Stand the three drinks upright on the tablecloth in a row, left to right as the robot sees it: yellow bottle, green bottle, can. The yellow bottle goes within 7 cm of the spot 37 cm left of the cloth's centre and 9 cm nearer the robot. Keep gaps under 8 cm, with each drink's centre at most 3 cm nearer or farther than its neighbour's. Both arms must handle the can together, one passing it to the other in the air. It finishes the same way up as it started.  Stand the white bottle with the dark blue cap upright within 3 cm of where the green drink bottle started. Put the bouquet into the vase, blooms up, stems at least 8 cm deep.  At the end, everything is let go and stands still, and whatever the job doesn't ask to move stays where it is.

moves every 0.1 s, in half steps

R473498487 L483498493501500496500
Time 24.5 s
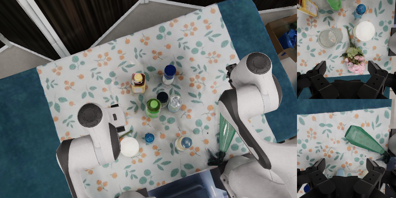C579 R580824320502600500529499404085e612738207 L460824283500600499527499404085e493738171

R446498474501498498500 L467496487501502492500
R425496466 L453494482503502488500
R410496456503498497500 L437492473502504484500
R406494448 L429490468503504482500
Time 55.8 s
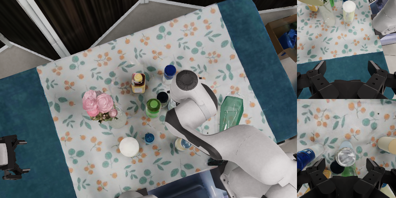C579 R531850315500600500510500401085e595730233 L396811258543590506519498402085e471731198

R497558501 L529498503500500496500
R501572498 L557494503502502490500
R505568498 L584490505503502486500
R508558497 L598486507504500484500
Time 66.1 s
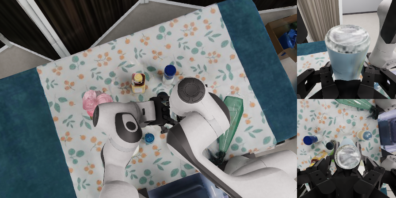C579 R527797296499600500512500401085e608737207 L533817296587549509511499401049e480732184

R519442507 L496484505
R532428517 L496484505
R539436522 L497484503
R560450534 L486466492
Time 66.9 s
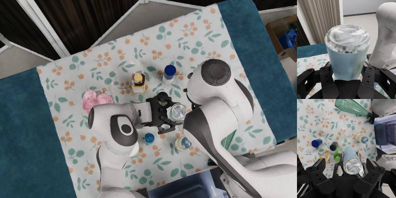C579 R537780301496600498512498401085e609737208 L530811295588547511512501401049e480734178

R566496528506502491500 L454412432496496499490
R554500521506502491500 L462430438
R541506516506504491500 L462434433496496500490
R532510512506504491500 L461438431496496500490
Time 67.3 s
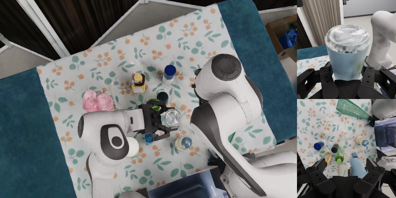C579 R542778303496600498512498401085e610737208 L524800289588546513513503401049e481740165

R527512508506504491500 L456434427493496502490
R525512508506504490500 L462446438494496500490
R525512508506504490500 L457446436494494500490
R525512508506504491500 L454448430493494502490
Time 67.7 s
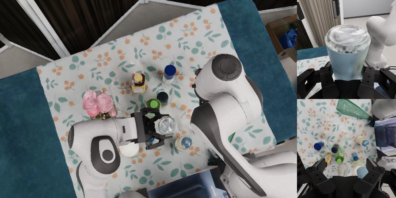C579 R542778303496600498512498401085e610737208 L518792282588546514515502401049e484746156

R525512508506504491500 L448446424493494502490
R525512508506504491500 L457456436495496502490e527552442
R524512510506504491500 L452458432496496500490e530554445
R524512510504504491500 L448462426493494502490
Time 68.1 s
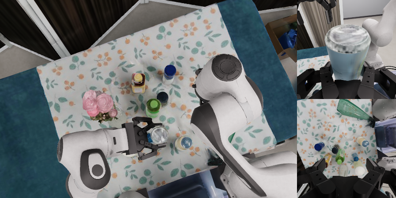C579 R542778303497600498512499401085e610737208 L512786273587546515516503401049e488753148

R521512506504504491500 L439462420493494502490
R519512505503502493500 L451468433493494502490
R517512505503502493500 L444474435493494502490
R515512506505502493500 L436484432493494502490
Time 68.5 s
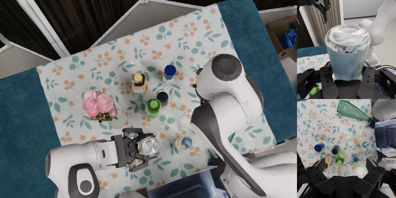C579 R543778303497600498512499401085e609737208 L505783265587546517518503402049e492759143

R515512506505502493500 L425490428493494502490
R515512506505502493500 L437490441493494502490
R515512506505502493500 L433502446493494502490
R515512506504502495500 L429512451493496502490
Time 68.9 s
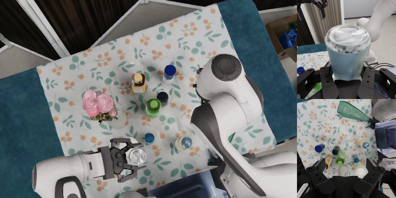C579 R544778304498600499512499401085e609737208 L496783258587546519520502402049e494762141

R512512503 L418522451493496502490
R508512501 L433516458
R508510501 L430524464
R506510500 L424532468496498500490
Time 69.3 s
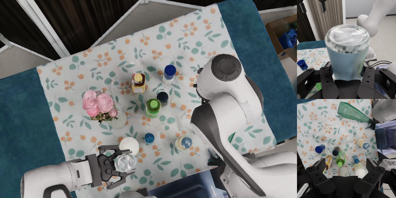C579 R544778304499600499512499401085e609737207 L487787253586546521523502403049e494763140

R506510500 L414542468
R506510500 L426534475
R506510500 L424538479494500500490
R506510500 L419544481493500502490
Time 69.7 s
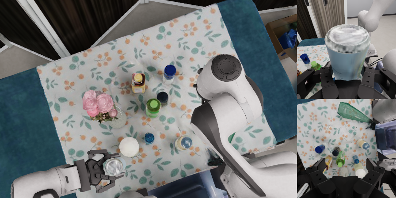C579 R544778304499600499511499401085e610737207 L477793251586546524525503403049e492762141

R506510502 L411552480491500501490
R503506503 L424542485491500501490
R499504504 L423548487491500501490
R499502504 L420554490493500502490
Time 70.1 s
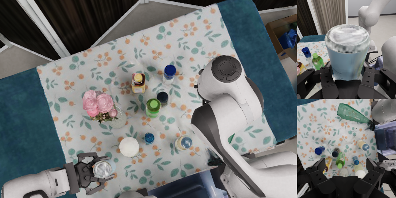C579 R545779303500600499511499401085e610738206 L468800249586546525526503404049e489757144

R496502505 L413562492493498502490
R496502505 L428550493493500502490
R496502505 L432558497491500501490
R496500505 L437566503491502501490
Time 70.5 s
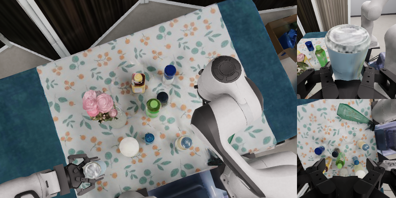C579 R545779303500600499511499401085e610738206 L459808249585545527529503404049e484753148

R498500506 L433580506493500502490
R498500506 L445566504491502501490
R498500506 L456572508491502501490e446454560
R498500506 L464578514490502503490
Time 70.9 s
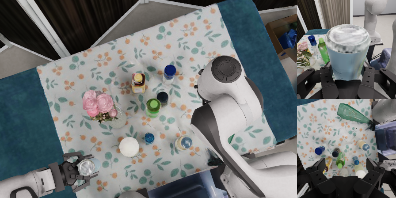C579 R545779304500600499511499401085e610738206 L453817251584545529531503405049e477749153

R499500504 L467590519490502503490
R497500503 L475576514490502503490
R497502503 L490578520491502501490
L503582525492502499490
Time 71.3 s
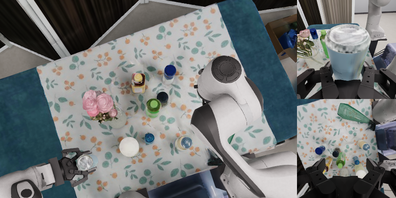C579 R545779304500600500511500401085e609738206 L450828255583547530532502405049e471744160

L511588532494500500490
L513570527
L520568531
L524570537495498496490
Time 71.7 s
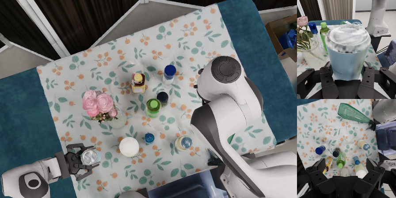C579 R545780304500600500511500401085e609738206 L452839260583547530533502406049e465741167

L528578543497498497490
L524566533
L524568531494500498490
L524572533494498498490
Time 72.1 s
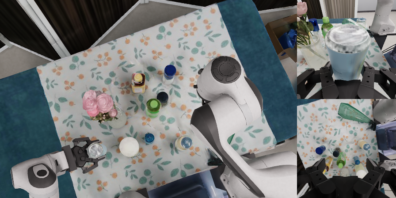C579 R545780304500600500511500401085e609738206 L456848267583546531534502406049e458739175

L525580540494496498490
L521568528494498500490
L522574526494500500490
L518578524
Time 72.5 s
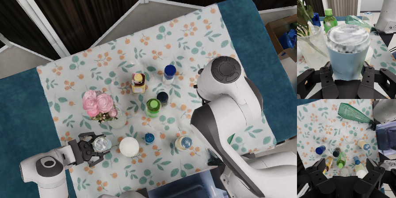C579 R545780304500600500511500401085e609738206 L460858273582546533536502407049e451739186

L516582524
L512564520
L507550516
L500538515
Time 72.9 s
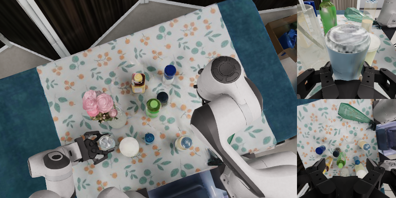C579 R545780304500600500511500401085e609738206 L463869274582549531535499406049e443741193

L496534516
L497532514504498495490
L499526513
L501522509
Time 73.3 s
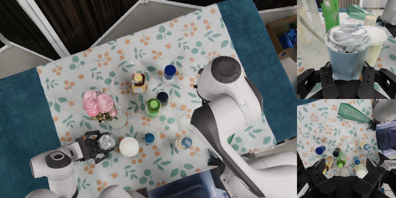C579 R545780304500600500511500401085e609738206 L463874275581548533538500407049e437744194

L500520506
L496520505
L497520503
L497522503
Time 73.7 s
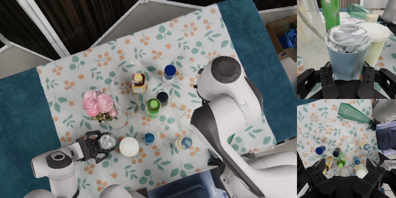C579 R545780304500600500511500401085e609738206 L463877276581547534538500408049e433747193

L497518503
L497512503
L497506503
L497506501
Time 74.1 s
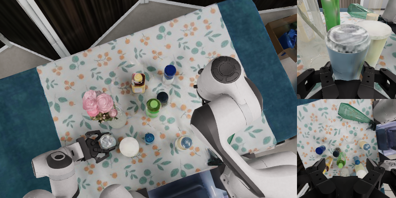C579 R545780304500600500511500401085e609738206 L463878276581547534538500408049e432749193

L497506501
L497506501
L497506501
L497506501
L497506501
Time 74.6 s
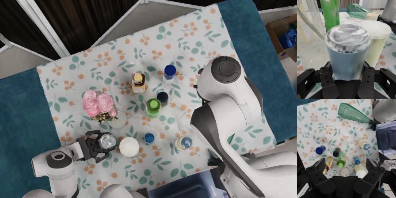C579 R545780304500600500511500401085e609738206 L463878276582547533537501407049e431749193

L497506501
L498506499
L498506499
L498506499
L498506499
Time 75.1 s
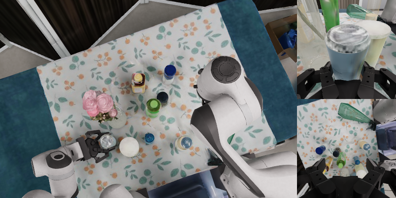C579 R545780304500600500511500401085e609738206 L463878276582546533537501407049e431750193

L498506499496502500536
L498506499496500500536
L498506499497500501536
L498504499497500501527
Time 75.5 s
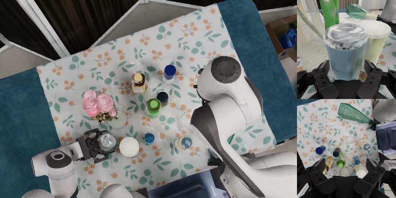C579 R545780304500600500511500401085e609738206 L463878276582546533536501407078e430750193

L474490490497500501513
L448476479
L450476478
L433448463495500502500
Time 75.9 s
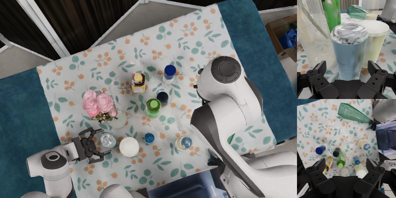C579 R545780304500600500511500401085e609738206 L457876276583545534536503407084e432749191

L423424450491500505500
L438396445489504513500
L460416448485504516500
L484410447479506520500
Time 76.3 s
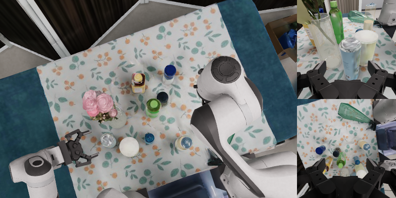C579 R545780304500600500511500401085e609738206 L447861273581547534536507407084e444742188

L517406451478506524500
L540388453479506526500e657478390
L554366455480504529477e654514326
L560346453481504531477e656544290
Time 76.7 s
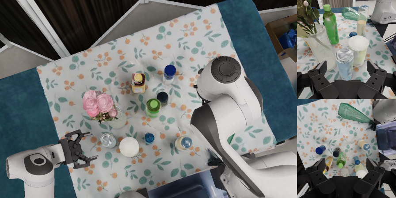C579 R545780304500600500511500401085e609738206 L450849269578558524528502404074e461736184

L545366462489498528480e627550309
L548360470495496530500e623568314
L560370472496496526500
L582382477492500525500
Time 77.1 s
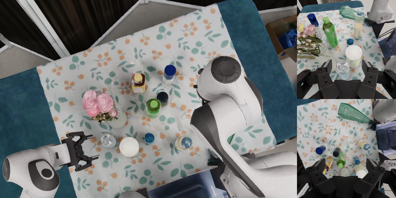C579 R545780304500600500511500401085e609738206 L454825267567570523527506404062e477743161

L596394484488504525500
L610412500485506528500
L615428513483506528500
L609456530482506523500
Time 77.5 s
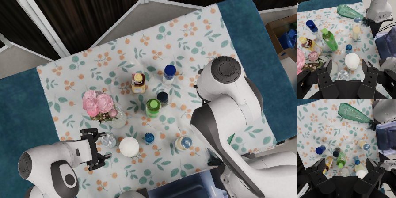C579 R545780304500600500511500401085e609738206 L467808268555581520523508403062e486751149

L603476543483504517500
L598490551484504513500
L587514564485504511500
L577532571485502511500
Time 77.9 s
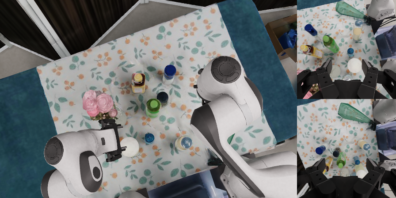C579 R545780304500600500511500401085e609738206 L480803275546587517519509402062e485751150

L572548578482502512500
L554548560483500506500
L553556562480500507500
L552560565482500508500
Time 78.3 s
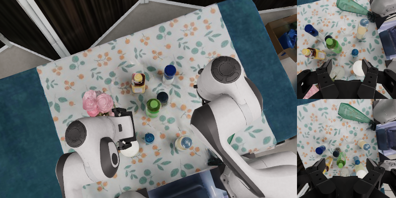C579 R545780304500600500511500401085e609738206 L486806283539591515516509402062e483746155

L559566575481500510500
L550558558483500506500
L554564560483500506500
L553568562482500508500
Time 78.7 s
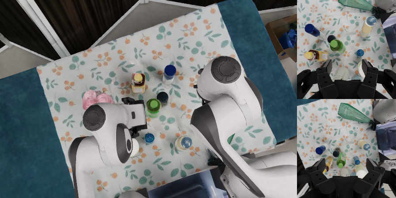C579 R545780304500600500511500401085e609738206 L492811293532594512513508401062e483739166

L558574570483500510500
L550566554483500506500
L550572554482500508500
L545576554482498508500
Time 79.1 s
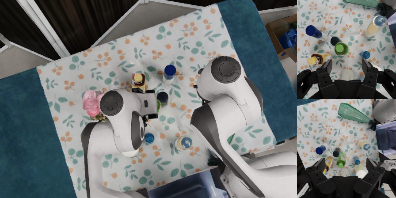C579 R545780304500600500511500401085e609738206 L499816301526596510511507401062e483735177

L543578554484498509500
L542578547484498509500
L532580532484498507500
L521578519484498507500
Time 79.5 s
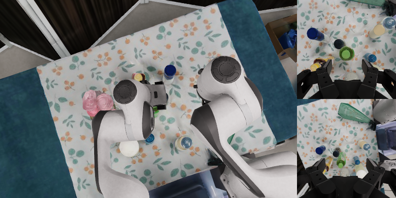C579 R545780304500600500511500401085e609738206 L504822308523597508509506401062e484732186

L512574509485496505500
L507570503486496503500
L506564500488496504500
L507562498488496504500
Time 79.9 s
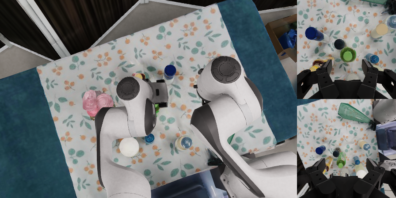C579 R545780304500600500511500401085e609738206 L505826310522597507509505401062e484731190

L508564497488496504500
L509564495488496504500
L507564492488496502500
L506560491488496502500
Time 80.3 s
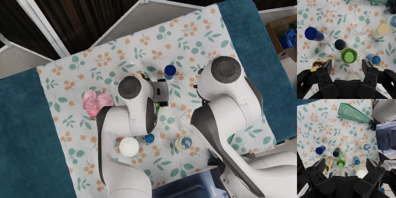C579 R545780304500600500511500401085e609738206 L505828311522597507509505401062e485730192

L504556489488496502500
L505552487488496502500
L505550487488496502500
L505548487488496502500
L505548487488496502500
L503548486488496502500
L503548486488496502500
L503550486488496502500
L503548486488496502500
L503548486488496502500
L503548486488496502500
L503548486488496502500
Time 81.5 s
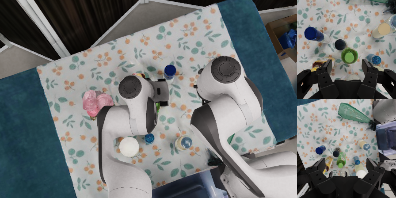C579 R545780304500600500511500401085e609738206 L505828311522597507509505401062e485730193

L503548486488496502500
L503544488490496503500
L503534493493496502500
L501518498
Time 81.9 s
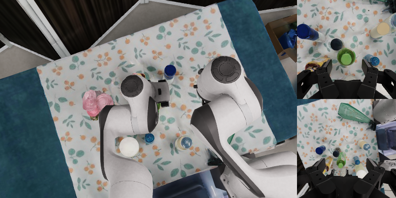C579 R545780304500600500511500401085e609738206 L506834309521598502510500401062e485730196

L498506499
L498498499
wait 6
L502522501
L506550502
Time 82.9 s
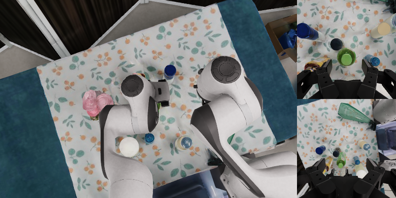C579 R545780304500600500511500401085e609738206 L506835310521598503511500401062e485730198

L508570501
L510584497
L512566498
L511540500
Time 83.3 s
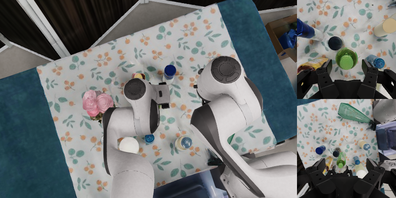C579 R545780304500600500511500401085e609738206 L506845309519598503512500401062e485729202

L510518502500502496460
L508504501500502496460
L508502501500502496460
L508502501500502496460
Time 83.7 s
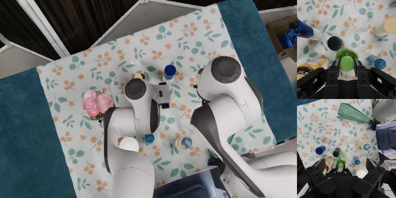C579 R545780304500600500511500401085e609738206 L506846310519598502512500401027e485729203

L508502501500502496473
L508502501500502496473
L508502501500502496473
L508502501
L508502501
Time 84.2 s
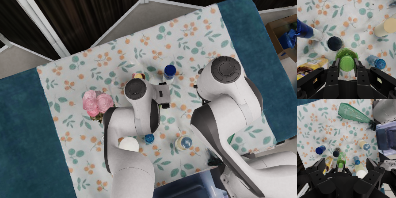C579 R545780304500600500511500401085e609738206 L507846310519598502512500401027e485729203

L506502500
L506502500
L504502500
L504502500
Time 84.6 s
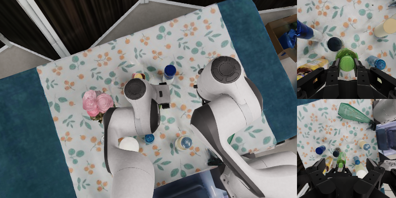C579 R545780304500600500511500401085e609738206 L507846310520598502511500401027e485729203

L504502500
L504502500
L503470499
L503438497
L497394481
L488354470
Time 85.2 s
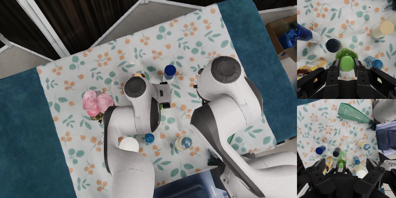C579 R545780304500600500511500401085e609738206 L508842308521598500510498400027e485730201

L473326449
L471358454506496502490
L460360439507494505490
L449368426504494506490
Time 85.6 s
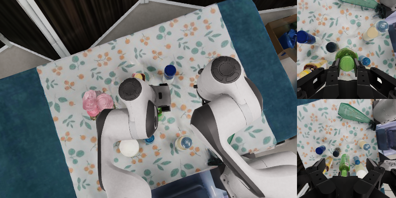C579 R545780304500600500511500401085e609738206 L508823302524597500508498400027e484732186

L437364415503494508490
L420362402503492510490
L431394425505492510490
L425400419505492510490
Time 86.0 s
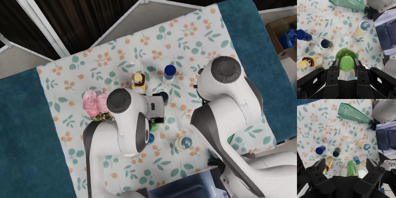C579 R545780304500600500511500401085e609738206 L502807291525597500507498400027e483737171

L424420421504492512490
L416432418502492512490
L413438416503492510490
L425450434503494510490
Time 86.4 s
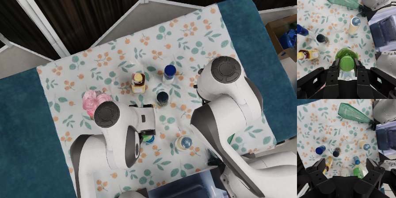C579 R545780304500600500511500401085e609738206 L494799281525597500509498400027e483742161

L421462432503494510490
L419472427503496510490
L411478420503496510490
L423482429505494510490
